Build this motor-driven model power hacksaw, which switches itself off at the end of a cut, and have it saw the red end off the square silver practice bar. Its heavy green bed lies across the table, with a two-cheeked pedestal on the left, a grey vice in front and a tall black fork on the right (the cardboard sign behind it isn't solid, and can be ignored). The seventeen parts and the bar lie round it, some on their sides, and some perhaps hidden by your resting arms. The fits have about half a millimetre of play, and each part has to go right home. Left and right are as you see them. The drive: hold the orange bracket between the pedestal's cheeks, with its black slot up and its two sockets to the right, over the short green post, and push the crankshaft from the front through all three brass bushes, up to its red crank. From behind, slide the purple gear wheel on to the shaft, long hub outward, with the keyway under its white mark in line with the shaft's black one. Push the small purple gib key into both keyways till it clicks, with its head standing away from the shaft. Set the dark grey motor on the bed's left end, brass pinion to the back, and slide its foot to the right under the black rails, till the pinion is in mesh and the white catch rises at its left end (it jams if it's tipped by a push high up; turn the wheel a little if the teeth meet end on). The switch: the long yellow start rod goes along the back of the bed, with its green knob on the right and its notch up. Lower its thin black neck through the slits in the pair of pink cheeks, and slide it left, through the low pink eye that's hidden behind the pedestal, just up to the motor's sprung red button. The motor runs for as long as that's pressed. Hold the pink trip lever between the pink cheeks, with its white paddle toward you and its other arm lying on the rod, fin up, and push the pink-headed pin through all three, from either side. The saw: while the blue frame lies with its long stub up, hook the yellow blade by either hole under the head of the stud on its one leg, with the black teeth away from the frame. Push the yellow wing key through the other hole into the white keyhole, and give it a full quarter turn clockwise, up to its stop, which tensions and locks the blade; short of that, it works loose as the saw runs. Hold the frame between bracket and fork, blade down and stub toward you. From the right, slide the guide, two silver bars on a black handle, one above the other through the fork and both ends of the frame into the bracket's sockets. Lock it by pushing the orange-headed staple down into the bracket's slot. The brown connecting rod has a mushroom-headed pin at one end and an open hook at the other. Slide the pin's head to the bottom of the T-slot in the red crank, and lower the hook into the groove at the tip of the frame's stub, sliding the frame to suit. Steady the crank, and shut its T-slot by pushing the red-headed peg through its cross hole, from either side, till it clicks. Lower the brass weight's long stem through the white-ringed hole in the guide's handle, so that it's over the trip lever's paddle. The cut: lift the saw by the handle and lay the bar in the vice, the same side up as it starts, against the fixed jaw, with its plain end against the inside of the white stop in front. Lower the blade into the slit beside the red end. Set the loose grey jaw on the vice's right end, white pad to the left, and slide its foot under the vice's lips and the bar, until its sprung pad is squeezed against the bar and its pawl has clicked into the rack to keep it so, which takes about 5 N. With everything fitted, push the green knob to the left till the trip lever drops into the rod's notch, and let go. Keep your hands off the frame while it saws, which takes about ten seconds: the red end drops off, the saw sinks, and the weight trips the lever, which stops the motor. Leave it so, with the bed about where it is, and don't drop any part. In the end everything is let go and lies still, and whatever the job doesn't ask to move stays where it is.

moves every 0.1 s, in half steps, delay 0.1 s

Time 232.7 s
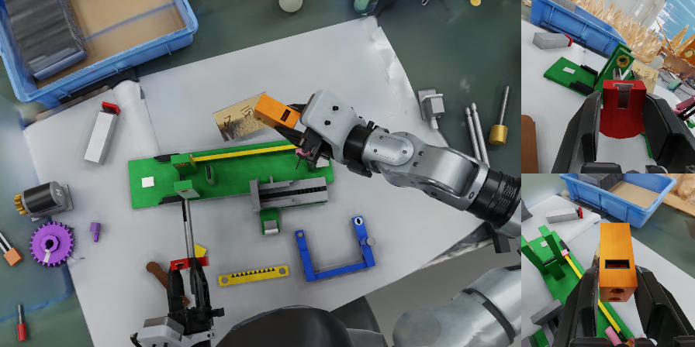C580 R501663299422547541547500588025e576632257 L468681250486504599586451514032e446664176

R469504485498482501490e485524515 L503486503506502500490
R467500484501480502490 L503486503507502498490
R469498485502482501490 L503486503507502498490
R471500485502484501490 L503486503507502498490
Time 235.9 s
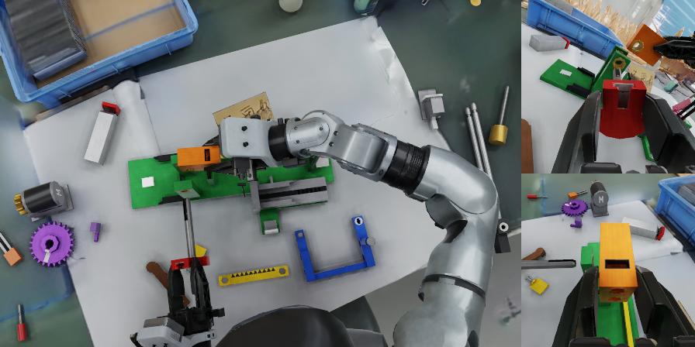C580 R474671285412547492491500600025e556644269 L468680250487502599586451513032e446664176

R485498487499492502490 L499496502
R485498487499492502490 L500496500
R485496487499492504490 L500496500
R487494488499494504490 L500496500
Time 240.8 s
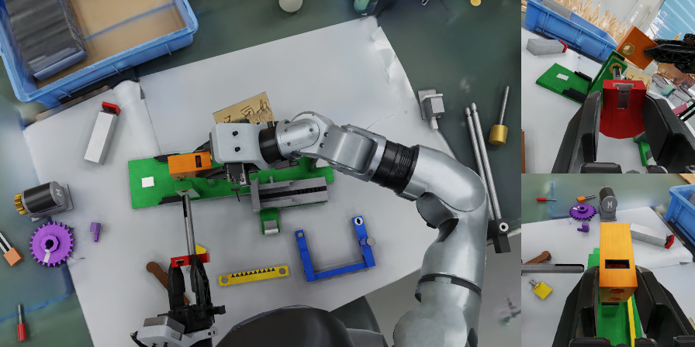C580 R471671283412545487485500599025e554645269 L468678251486500599586450512032e447664177

R499504498
R499504498
R499504498
R499504498
R499504498
hold
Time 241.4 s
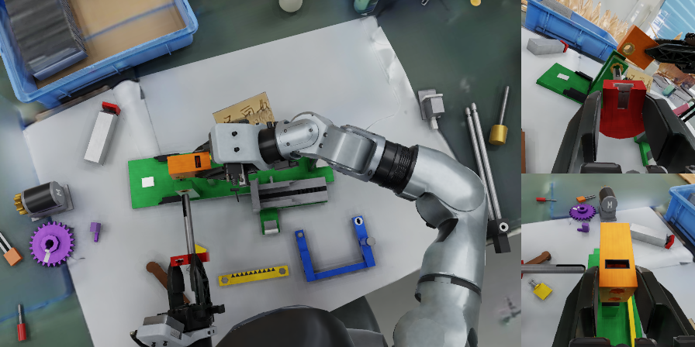C580 R471671283412545487486500599025e554645269 L468678252486500599586450512032e447664177

hold
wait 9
R500502500498500499490
R500504500
R500506500
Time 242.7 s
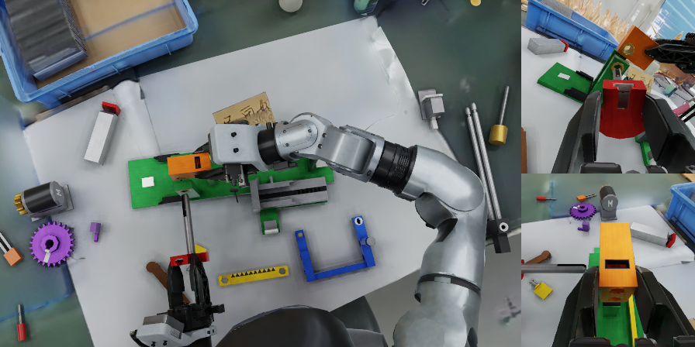C580 R471672283412545487486501599025e553645269 L468679252486500599586450512032e447664177

R500506500
R500508500
R502508501
R502510501
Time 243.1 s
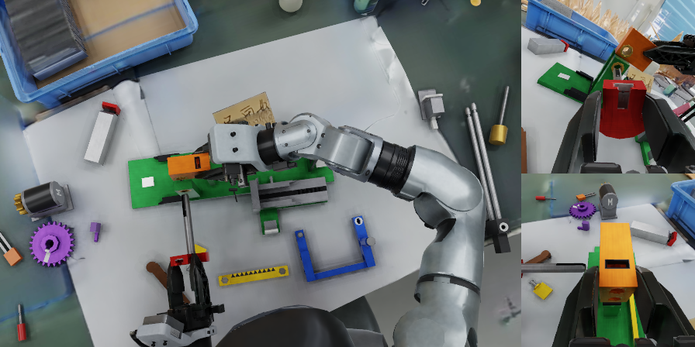C580 R471673283412545487486502599025e553646269 L468679252486500599586450512032e447664177

R502510501
R500510500
R500508500
R502510501
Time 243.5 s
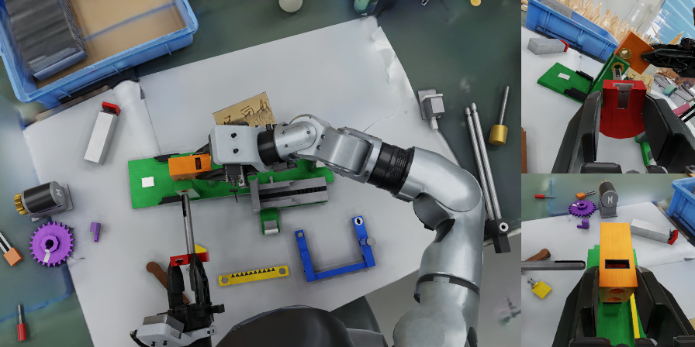C580 R471674283412545487486502599025e553647269 L468679252486500599586450512032e447664177

R502510501
R500510500
R500510500
R500510500
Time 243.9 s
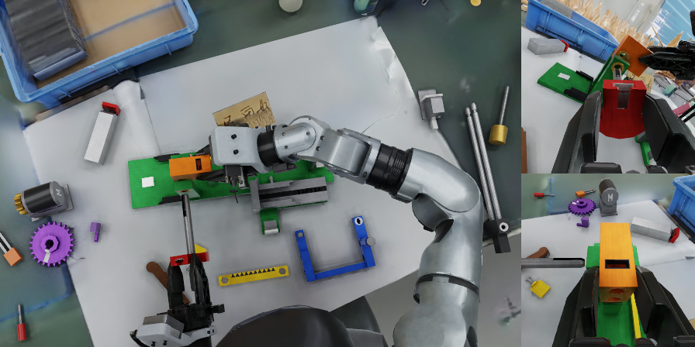C580 R471676283412545487486502599025e553647269 L468679252486500599586450512032e447664177

R502512501
R502512501
R502510501
R502510501
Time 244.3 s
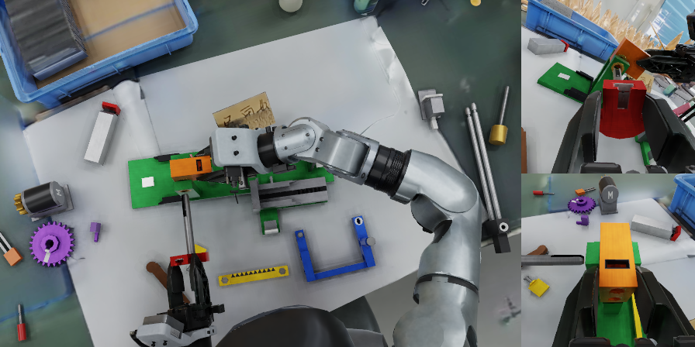C580 R471677283412545487486502599025e553648268 L468679252486500599586450512032e447664177

R501510502
R500510500
R500510500
R502508501
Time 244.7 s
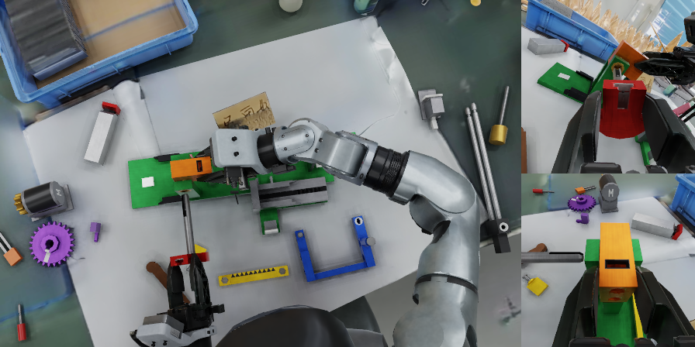C580 R471679283412545486486502599025e552649268 L468679252486500599586450512032e447664177

R502504501
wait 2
R502502501 L500498500
R501502502 L502498501
hold
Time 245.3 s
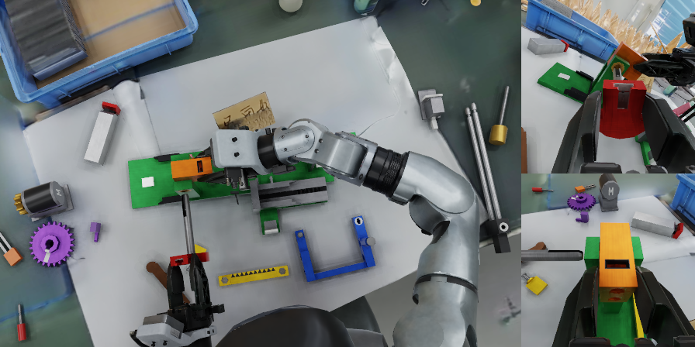C580 R471679283412545486486502599025e552649268 L468679252486501599586450512032e447664177

hold
hold
hold
hold
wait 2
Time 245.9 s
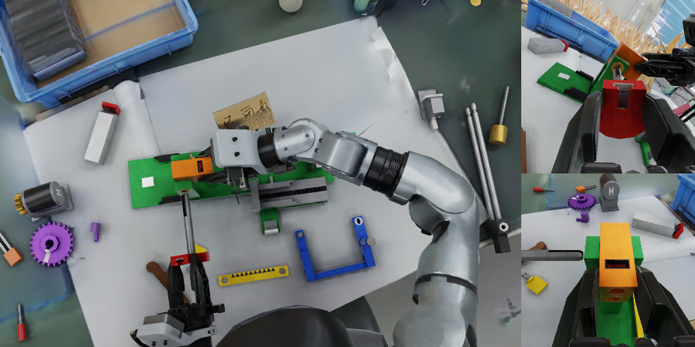C580 R471679283412545486485502599025e552649268 L468679252486501599586450513032e447665177

hold
hold
L500502500
hold
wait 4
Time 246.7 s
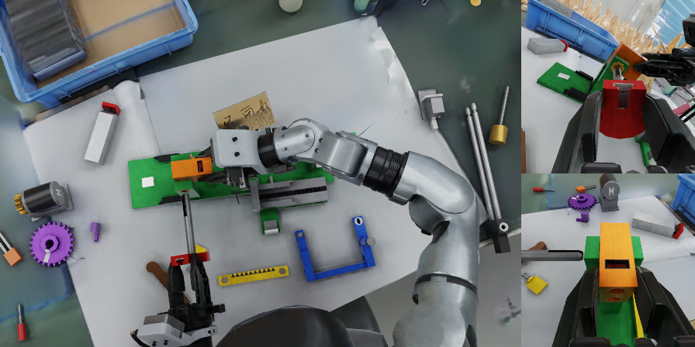C580 R471679283412545486485502599025e552649268 L468679252486501599586450512032e447665177

hold
L499500502
L499498504
L498500506
L498500508
L498502508
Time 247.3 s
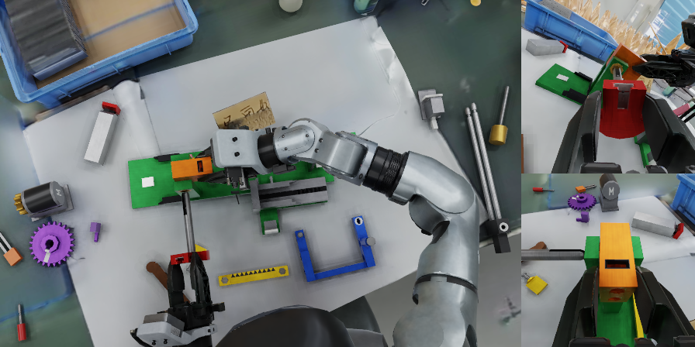C580 R471679283412545486485502599025e552649268 L468678252486500599586450512032e447665178

L498502508
L498502508
L498500508
L498500508
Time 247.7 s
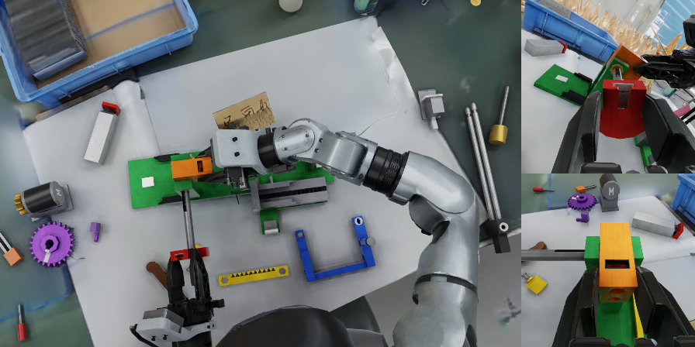C580 R471679283412545486485502599025e552649268 L468679254486500599586450512032e446665178

L497500510
L497500510
L497502510
L497502510
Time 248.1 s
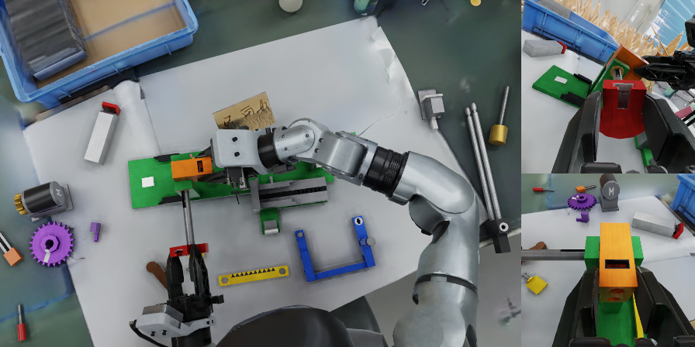C580 R471679283412545486485502599025e552649268 L468678255486500599586450512032e446666179

L497500510
L497500510
L499500510
L497500510
